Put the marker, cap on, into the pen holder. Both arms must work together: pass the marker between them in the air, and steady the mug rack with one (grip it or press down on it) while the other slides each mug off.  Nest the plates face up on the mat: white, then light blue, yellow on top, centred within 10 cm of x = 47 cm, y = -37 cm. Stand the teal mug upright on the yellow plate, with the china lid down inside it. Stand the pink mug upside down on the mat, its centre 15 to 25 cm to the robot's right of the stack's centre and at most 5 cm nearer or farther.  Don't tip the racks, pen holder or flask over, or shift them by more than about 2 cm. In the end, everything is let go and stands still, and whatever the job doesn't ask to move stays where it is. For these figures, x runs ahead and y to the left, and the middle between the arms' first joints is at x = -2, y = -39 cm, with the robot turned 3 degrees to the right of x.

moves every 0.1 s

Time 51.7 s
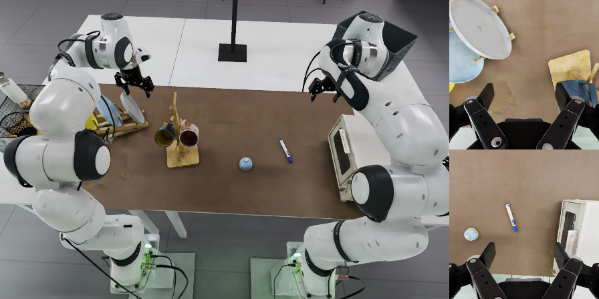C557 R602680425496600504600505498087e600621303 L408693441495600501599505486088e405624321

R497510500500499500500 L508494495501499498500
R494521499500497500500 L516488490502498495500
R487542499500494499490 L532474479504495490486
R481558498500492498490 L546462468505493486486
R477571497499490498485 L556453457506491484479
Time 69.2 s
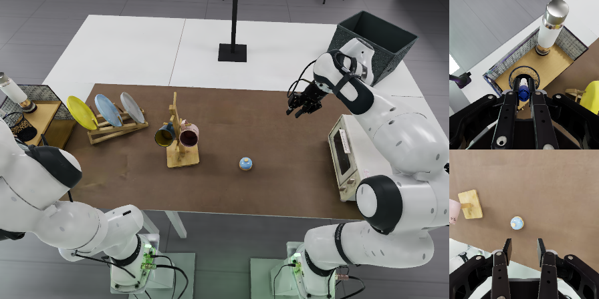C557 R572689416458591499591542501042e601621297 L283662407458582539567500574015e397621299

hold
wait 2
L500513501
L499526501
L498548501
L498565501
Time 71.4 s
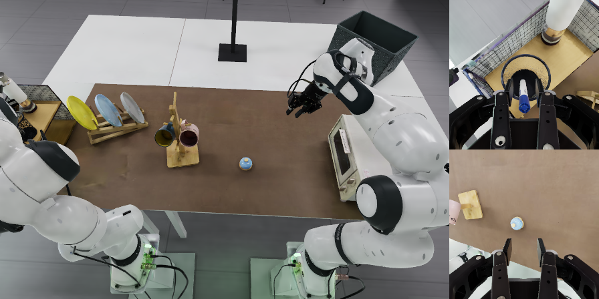C557 R572689417458591499591542501042e601621297 L282689407457581539566500575036e395622302

L519455493495505502500
L527463500487513507500
L531475505480520512500
L534489511473526516500
L534499514470529518500
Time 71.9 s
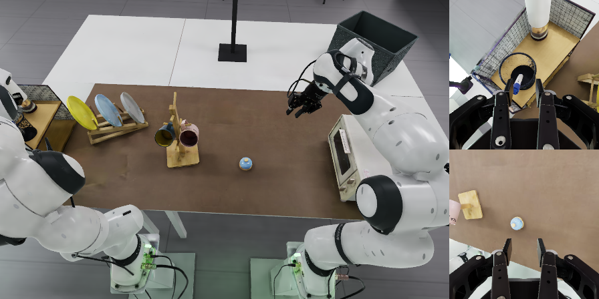C557 R572689417458591499591542501042e601621297 L292678408454582535578519559036e400621296

L534503514469531519500
L533505512468531519500
L532504509468531520500
L531502507468532520500
L530501507468532521500
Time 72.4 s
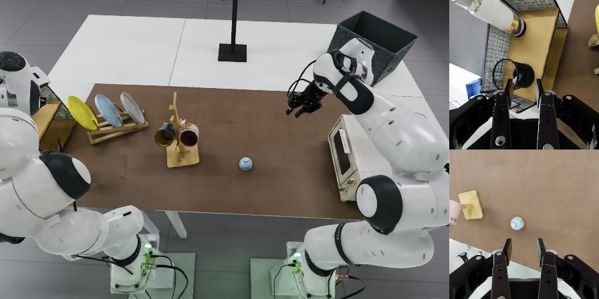C557 R572689417458591499591542501042e601621297 L305680415445579526583554514036e402621296

L530500506468532521500
L531501507467531521500
L532501507467531520500
L533502509466531520500
L534502510466532519500
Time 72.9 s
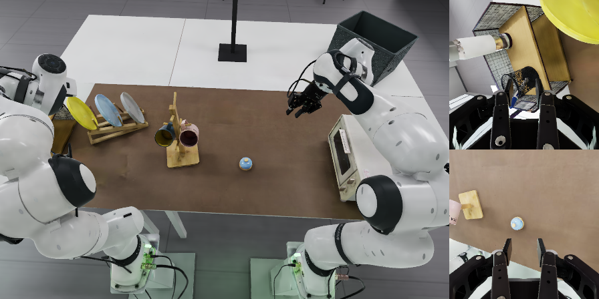C557 R572689417458591499591542501042e601621297 L318682420435572524562568461036e405621295

L536504512466531518496
L537505513465531518500
L540507515464531517500
L543509518464531516500
L546512522463530515500
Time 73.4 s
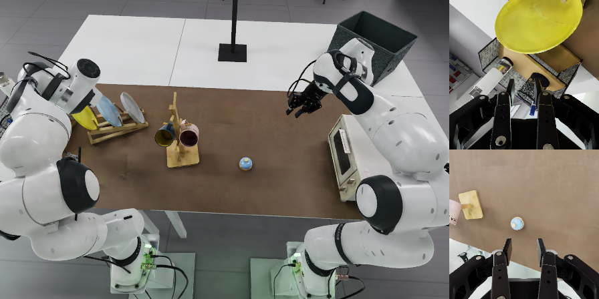C557 R572689417458591499591542501042e601621297 L336686426431568524524553419031e406621296

L547516525462529514500
L549520530460528512500
L550523535458527511500
L551524540457525509500
L553527544456523507500
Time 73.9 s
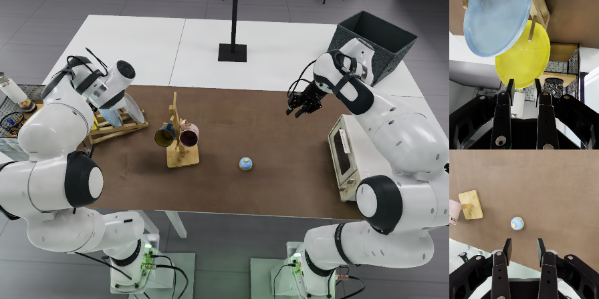C557 R572689417458591499591542501042e601621297 L358695433429568518486511402031e407622305

L556530547455521505500
L558533548455520503500
L559534549455519502500
L559535549456518502500
L548529543463514502500
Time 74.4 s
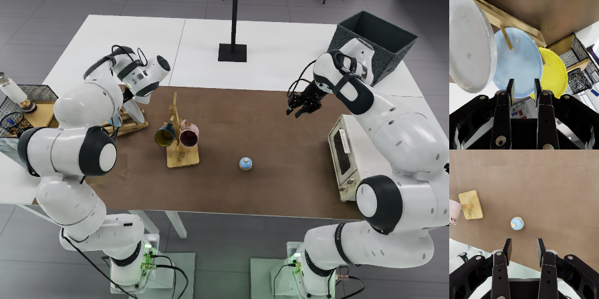C557 R572689417458591499591542501042e601621297 L381707444426567502461460417031e407627329

L539524537470511501500
L521514527480506501500
L507504519488503501500
L499496512493501501500
L496492508495500501500
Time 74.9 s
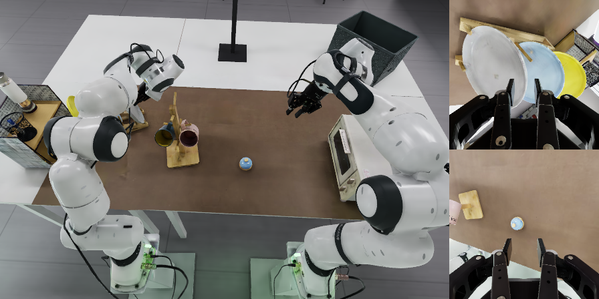C557 R572689417458591499591542501042e601621297 L390714450426567496455446429031e409635343

L496492506496500502500
L497494505497499502500
L498497505
L499499505
L500499504
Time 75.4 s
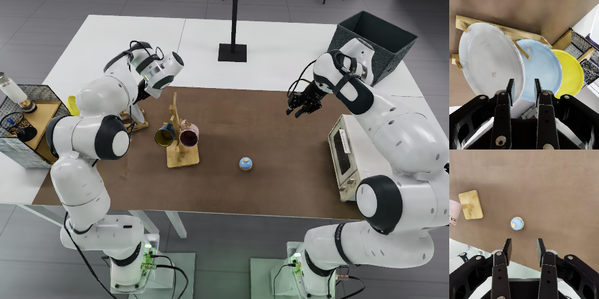C557 R572689417458591499591542501042e601621297 L389713451425566493457443430031e409636345

L500499503
L500498501
L500498500
L499498499
L499498499
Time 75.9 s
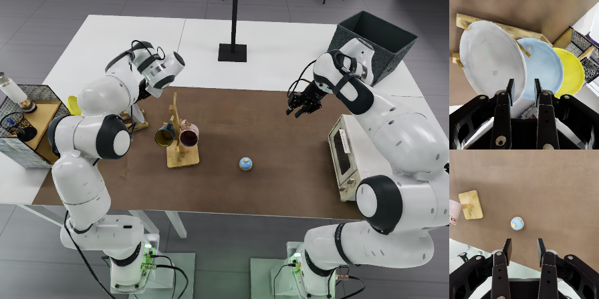C557 R572689417458591499591542501042e601621297 L389712452425565493457443430031e409637346

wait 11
L500501498
L500502498
L500502498
L494507497
L488512496
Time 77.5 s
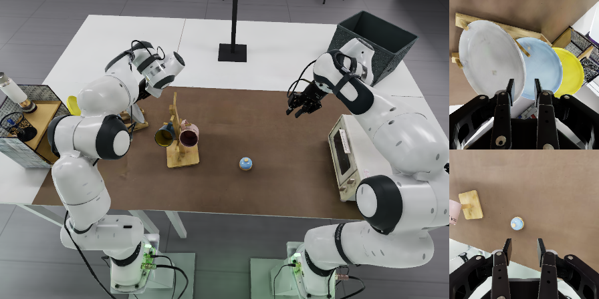C557 R572689417458591499591542501042e601621297 L389712452425565493457443430031e409636345

L482517496
L479519498
L481517500
L484515501
L491509502
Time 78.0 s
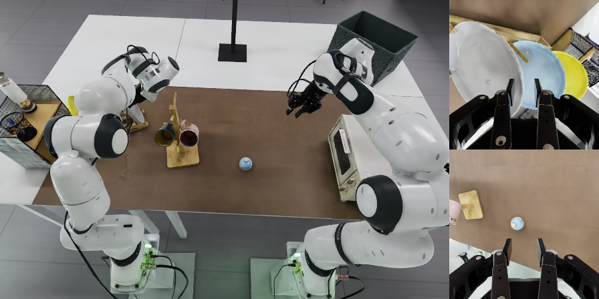C557 R572689417458591499591542501042e601621297 L382718450424565491458441431031e407636345

L496505503
L499502503
L500501504
L500501504
L499501503
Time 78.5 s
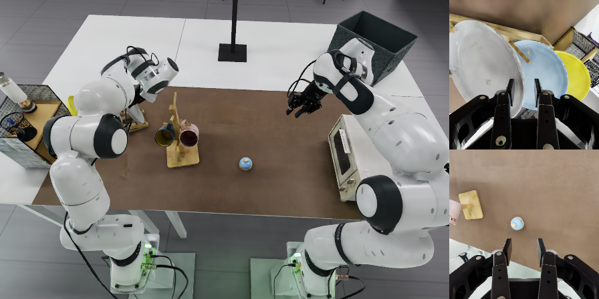C557 R572689417458591499591542501042e601621297 L382719451425565492457442430031e407636345

L499501501501501499468
L499501501500501499468
L499501500500500500471
L500500500499500500481
L500500500499500500491
